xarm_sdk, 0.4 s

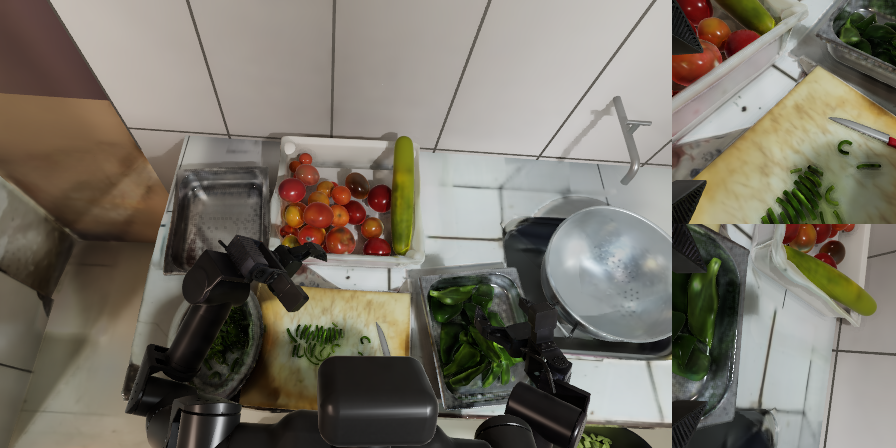R 381 -336 150, 80 21 -56, 26 -97 2, 103. L 415 117 155, 24 -48 -84, -61 61 -52, 103. Camera 4 47 1186, 48 2 -88, 7 -100 2
right.set_servo_cartesian([381.0, -335.9, 150.0, 178.3, -56.0, 16.4])
right.set_gripper_position(850)
left.set_servo_cartesian([414.8, 117.1, 154.8, -148.5, -8.6, -140.1])
left.set_gripper_position(850)

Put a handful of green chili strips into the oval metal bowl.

left.set_servo_cartesian([339.8, 113.2, 81.1, -164.4, 0.9, -168.6])
